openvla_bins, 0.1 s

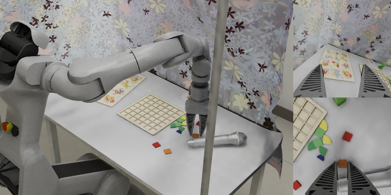R 205 144 1935, 0 82 57, 99 7 -10, 31. L -314 -99 2027, 62 -10 78, 78 5 -62, 119. Camera 1235, 0 -82 -57

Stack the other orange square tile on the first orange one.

128 129 129 128 128 128 67 128 128 128 128 128 128 253
